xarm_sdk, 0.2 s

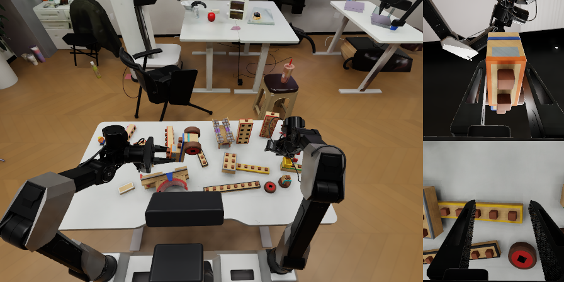R 397 -354 110, 42 16 -89, -25 -93 -28, 51. L 284 58 269, 6 -98 -20, 100 5 8, 31. Camera -86 -54 804, 62 -4 -78, -4 -100 1
right.set_servo_cartesian([396.9, -354.0, 110.1, -162.8, -20.6, -21.0])
right.set_gripper_position(463)
left.set_servo_cartesian([284.1, 58.3, 269.2, 157.2, 77.5, 70.4])
left.set_gripper_position(281)

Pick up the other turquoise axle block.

right.set_servo_cartesian([379.3, -367.6, 105.8, -167.2, -17.5, -18.1])
right.set_gripper_position(460)
left.set_servo_cartesian([284.0, 58.3, 269.3, 157.4, 77.5, 70.5])
left.set_gripper_position(0)
